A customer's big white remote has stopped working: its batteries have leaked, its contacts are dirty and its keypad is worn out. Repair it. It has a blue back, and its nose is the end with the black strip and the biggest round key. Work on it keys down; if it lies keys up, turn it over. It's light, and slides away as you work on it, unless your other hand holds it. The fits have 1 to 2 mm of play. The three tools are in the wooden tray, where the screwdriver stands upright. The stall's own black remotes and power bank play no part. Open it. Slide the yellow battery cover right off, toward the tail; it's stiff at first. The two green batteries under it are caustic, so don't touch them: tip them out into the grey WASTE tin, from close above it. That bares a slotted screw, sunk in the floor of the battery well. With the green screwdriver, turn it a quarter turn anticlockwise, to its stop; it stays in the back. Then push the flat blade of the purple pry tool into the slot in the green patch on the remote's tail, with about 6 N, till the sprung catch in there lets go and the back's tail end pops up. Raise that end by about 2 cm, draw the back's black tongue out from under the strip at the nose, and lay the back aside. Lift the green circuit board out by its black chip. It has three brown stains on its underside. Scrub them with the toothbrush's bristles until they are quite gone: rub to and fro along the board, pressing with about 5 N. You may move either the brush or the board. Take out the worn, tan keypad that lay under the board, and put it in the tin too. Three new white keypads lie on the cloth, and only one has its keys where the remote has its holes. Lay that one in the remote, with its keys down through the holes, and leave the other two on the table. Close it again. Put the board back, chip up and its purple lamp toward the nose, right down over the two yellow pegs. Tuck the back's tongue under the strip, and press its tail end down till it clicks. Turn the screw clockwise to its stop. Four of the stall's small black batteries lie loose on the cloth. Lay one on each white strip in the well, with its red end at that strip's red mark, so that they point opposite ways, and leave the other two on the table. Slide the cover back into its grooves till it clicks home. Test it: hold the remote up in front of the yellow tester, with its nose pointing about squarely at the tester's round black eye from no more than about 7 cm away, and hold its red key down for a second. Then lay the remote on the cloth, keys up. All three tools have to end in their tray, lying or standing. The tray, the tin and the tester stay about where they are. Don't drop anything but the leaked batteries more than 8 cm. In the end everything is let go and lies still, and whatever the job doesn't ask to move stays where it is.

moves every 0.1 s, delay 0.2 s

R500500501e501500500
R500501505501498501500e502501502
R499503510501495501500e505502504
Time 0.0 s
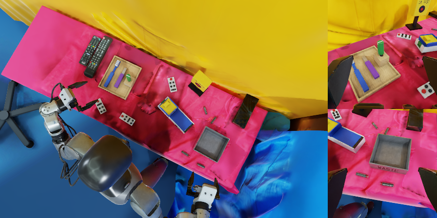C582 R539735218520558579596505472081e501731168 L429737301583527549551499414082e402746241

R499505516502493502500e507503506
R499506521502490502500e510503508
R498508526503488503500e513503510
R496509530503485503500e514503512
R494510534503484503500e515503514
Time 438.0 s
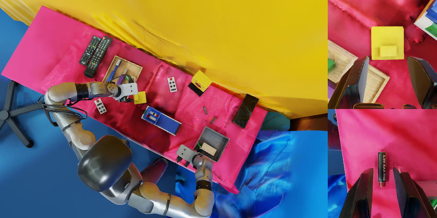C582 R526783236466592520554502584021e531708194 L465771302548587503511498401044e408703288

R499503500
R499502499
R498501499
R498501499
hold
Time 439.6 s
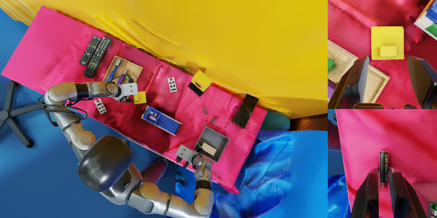C582 R525784235466592519554502584009e531708193 L465771302548587503511498401044e408703288

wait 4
R501485500
R501469500
R499456502
R497454503
R496470503
R496486503
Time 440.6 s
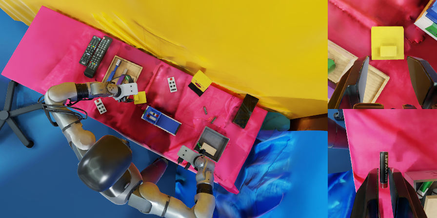C582 R527774235468593519555501584009e530702191 L465771302548587503511498401044e408703288

R497496503
R499497503
R499497502
R499497503
R499497503
R499497502
R499497503
R500497503
R501497503
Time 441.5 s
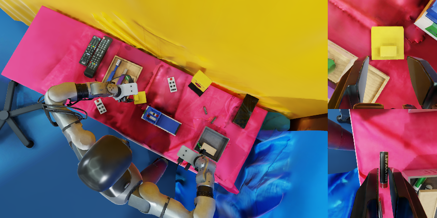C582 R526769235467592519554502584009e529699190 L465771302548587503511498401044e408703288

R500497503
R500497503
R500497503
R500497503
R500497503
R500497503
R500497503
R500497503
R500497503
R500497503
R500498502
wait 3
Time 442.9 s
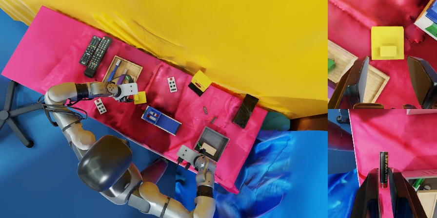C582 R526768235467592520554502584009e530699190 L465771302548587503511498401044e408703288

R488487515501499499491
R476475530501499498491
R466467540501498498491
R463467539500499498491
R473477527
R483488516
R491494510499501499491
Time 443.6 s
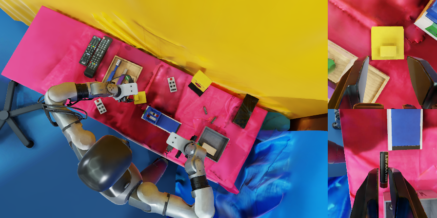C582 R514757250469592522551497586009e531698197 L465771302548587503511498401044e408703288

R491494512
R491493512
R491493513
R491493514502500499491
R493494512
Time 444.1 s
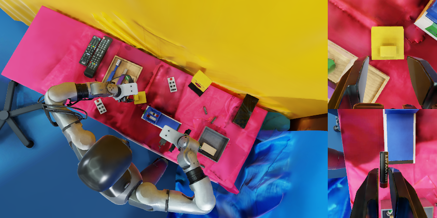C582 R509753255469593520552498586009e532699205 L465771302548587503511498401044e408703288

R493499512
R492503513501500498491
R491506514
R493507514501500498491
R494509513
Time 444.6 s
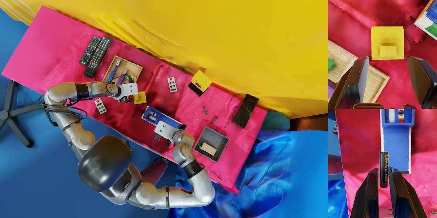C582 R505753260469593521550497586009e532700211 L465771302548587503511498401044e408703288

R494508514502500498491
R494508514
R495507513502500498491
R495507513
R495508513502500497491
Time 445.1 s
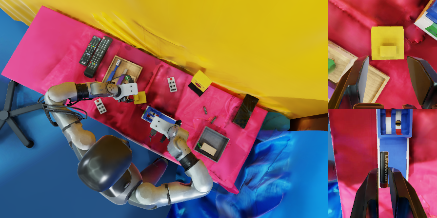C582 R500756264469593521550497586009e531703217 L465771302548587503511498401044e408703288

R494509514502499497491
R494509514502500497491
R494509514502500497491
R494508514
R494508514
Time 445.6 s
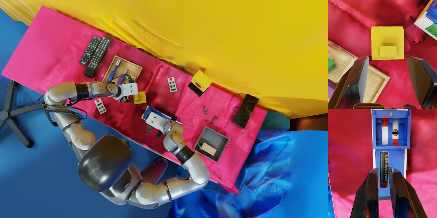C582 R497760269470593522550496587009e529707223 L465771302548587503511498401044e408703288

R495508513
R495507513502499498491
R496507512502499498491
R495506511502499498491
R496505511502499498491
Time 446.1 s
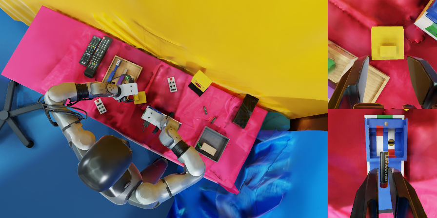C582 R494764273471593522550495586009e526709228 L465771302548587503511498401044e408703288

R496504510502499498491
R497504509502499498491
R496503509502499498491
R497503508502499498491
R497502508502499498491
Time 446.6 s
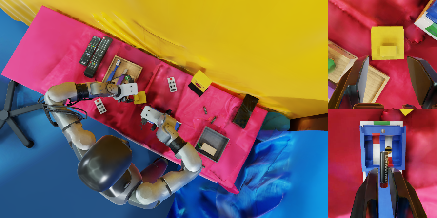C582 R491766276472594522550495587009e524711231 L465771302548587503511498401044e408703288

R498501508503499498491
R497501507502499499491
R498501507
R497502507
R497502506502498498491
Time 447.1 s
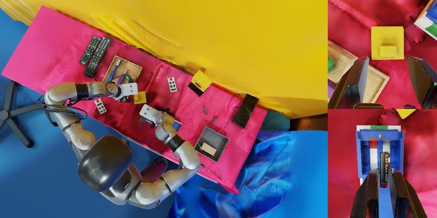C582 R490768278473594522550494586009e522712233 L465771302548587503511498401044e408703288

R497501506502498498491
R497501506502499498491
R497501507
R498501507
R499501506
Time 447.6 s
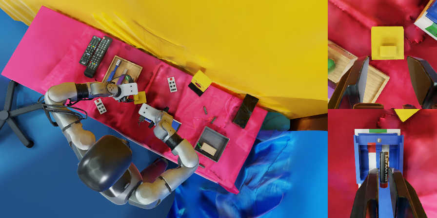C582 R489769279473594522550494587009e521713234 L465771302548587503511498401044e408703288

R498501506502498499491
R497500506502498499491
R498500505502498499491
R498499504
R499499503
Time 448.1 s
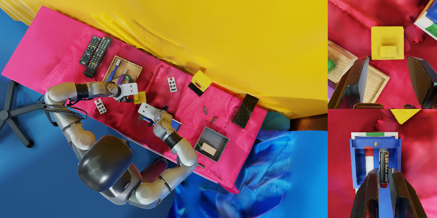C582 R489770280473594523550493586009e520714235 L465771302548587503511498401044e408703288

R499499503
R499499503
R499499503
R499499503
R499499503
R498499503
R499499503
R499499502
R499499502
R499499502
R499499502
R499499502
R499499502
R500499502
R500499502
R499499502
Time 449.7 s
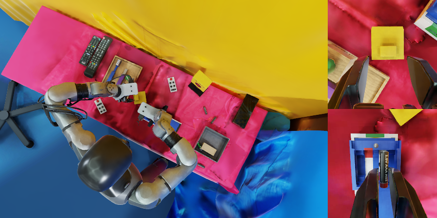C582 R488770281473594523549492587009e520714235 L465771302548587503511498401044e408703288

R499499502
R499499501
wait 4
R501500502
R501502502
R502504501501501500491
R501504501
